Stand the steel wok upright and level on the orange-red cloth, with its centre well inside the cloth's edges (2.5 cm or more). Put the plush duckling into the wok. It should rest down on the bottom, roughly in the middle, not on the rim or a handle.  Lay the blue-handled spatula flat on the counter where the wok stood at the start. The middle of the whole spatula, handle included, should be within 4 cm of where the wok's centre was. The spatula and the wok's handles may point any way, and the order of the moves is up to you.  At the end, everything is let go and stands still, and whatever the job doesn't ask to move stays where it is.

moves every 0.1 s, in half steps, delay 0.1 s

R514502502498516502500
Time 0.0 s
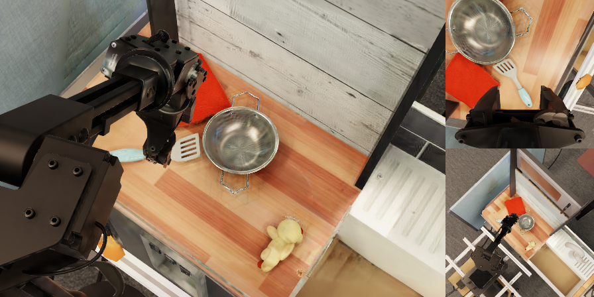C564 R486647324487599507463502407051

R530504503493530505500
R536506504491536507495
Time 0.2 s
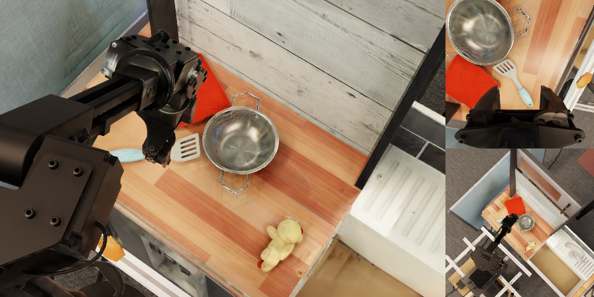C564 R487647324487599507455501411051

R540506504489538506495
R538506504489536506495
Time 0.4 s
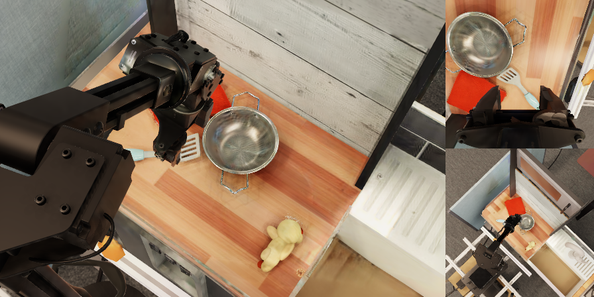C564 R490647324486599507446498416048

R538506504491536507500
R538506502491538507500
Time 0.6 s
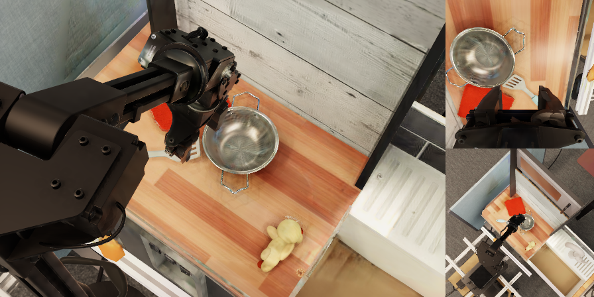C564 R494648325485599506435495424046

R538506502489538506500
R538506502489538506494
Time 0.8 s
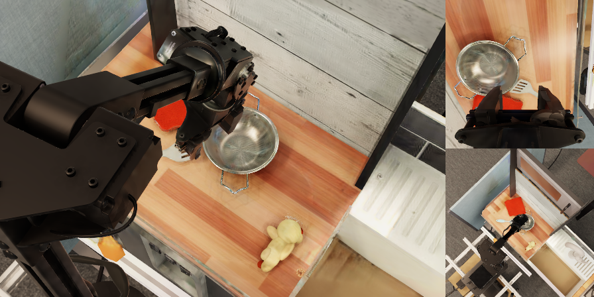C564 R497648325484599505425491434045

R538506504491536507494
R536506504491536509494
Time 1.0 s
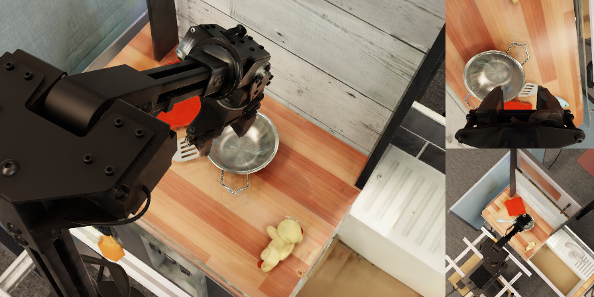C564 R501649326483598505417488446042

R538508502491538509500
R538508502491536507500
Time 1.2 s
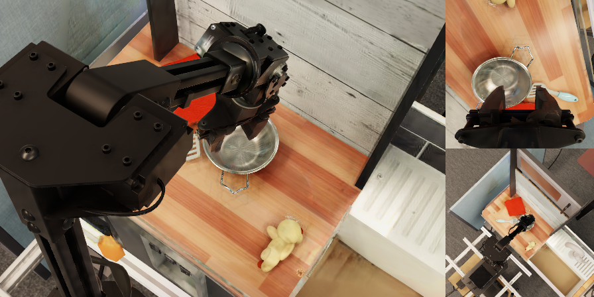C564 R505649326480598505409484461038

R538508502491538507500
R536510504491536509495
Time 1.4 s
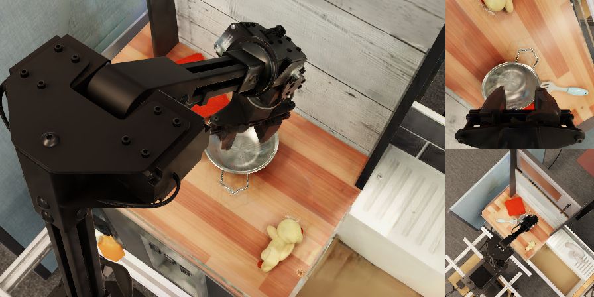C564 R508650327479598505406481472038

R536512502491536509495
R532514501489534506500
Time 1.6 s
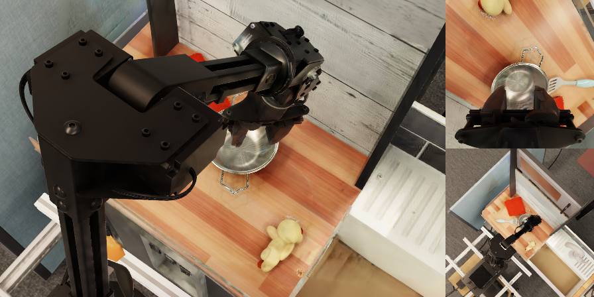C564 R511651327478597505403479485035

R528512500491528505500
R520512499493520505500
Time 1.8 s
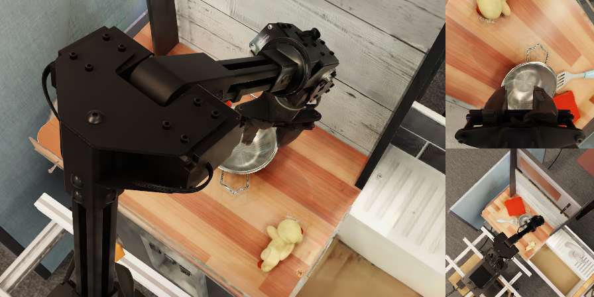C564 R514652328477597505403477498033

R512506498495512503500
R512506500497510504500
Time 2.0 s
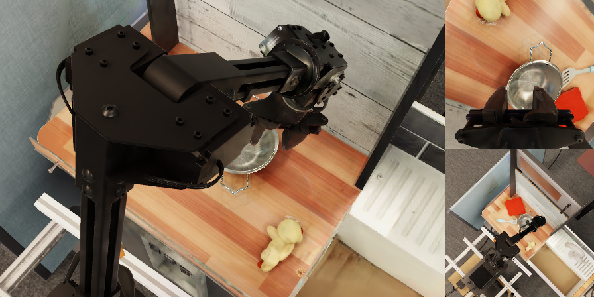C564 R515653328476597505403476505033

R514508500495514505500
R516510499495516505500
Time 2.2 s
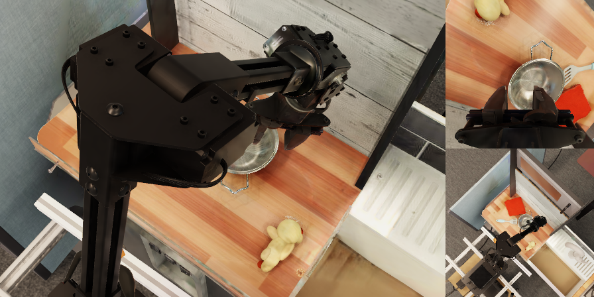C564 R516653328476597506404475509033

R514508498495516505500
R514508498495514503500
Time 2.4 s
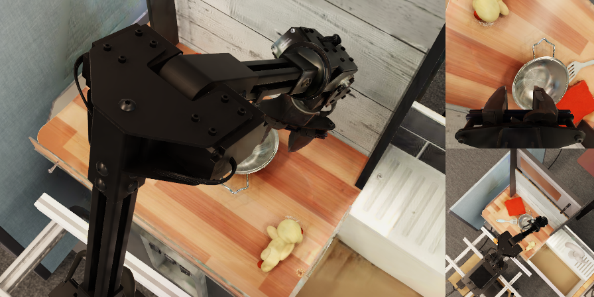C564 R518654328475597506405474515033

R509506497498506502500
R504502499
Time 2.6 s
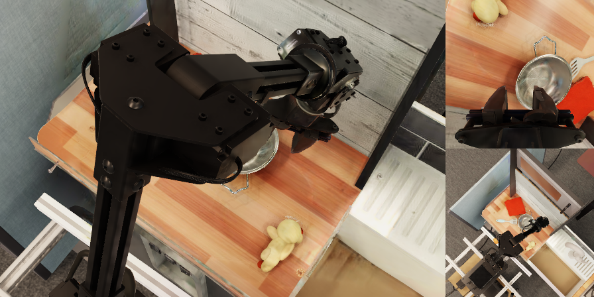C564 R519655328474596506406474519033

hold
hold
